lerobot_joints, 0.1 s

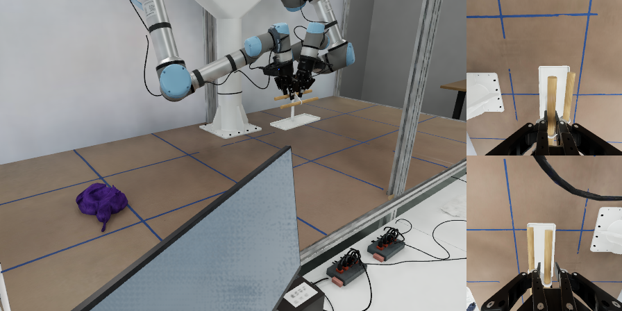R joints 33 -40 102 -97 117 163, 414 27 254, 0 26 -97, -100 2 0, 36. L joints -39 -127 -112 -86 -123 -158, 415 92 256, 0 -25 -97, 100 -1 0, 16. Camera 1514 -1150 599, -73 57 -37, 61 79 0
{"right_j1.pos": 32.9, "right_j2.pos": -40.2, "right_j3.pos": 101.9, "right_j4.pos": -97.3, "right_j5.pos": 117.0, "right_j6.pos": 162.6, "right_grip.pos": 41, "left_j1.pos": -38.8, "left_j2.pos": -127.3, "left_j3.pos": -111.7, "left_j4.pos": -85.5, "left_j5.pos": -123.3, "left_j6.pos": -158.3, "left_grip.pos": 19}

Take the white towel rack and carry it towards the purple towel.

{"right_j1.pos": 32.9, "right_j2.pos": -40.4, "right_j3.pos": 101.6, "right_j4.pos": -96.9, "right_j5.pos": 117.0, "right_j6.pos": 162.6, "right_grip.pos": 35, "left_j1.pos": -38.8, "left_j2.pos": -127.3, "left_j3.pos": -111.7, "left_j4.pos": -85.5, "left_j5.pos": -123.3, "left_j6.pos": -158.3, "left_grip.pos": 0}
